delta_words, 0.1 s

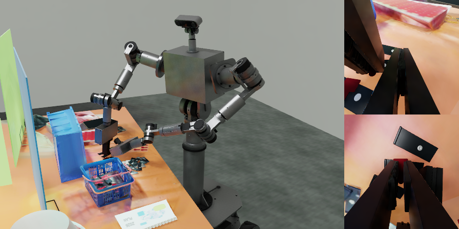R -354 815 1651, -11 99 5, 42 0 91, 7. L -332 821 1679, -73 44 52, 56 -3 82, 0. Base. Camera 840, 0 34 94, 100 0 0

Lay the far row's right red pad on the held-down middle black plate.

R left 1 down 1 away 1 tipaway 0 close 2 L right 0
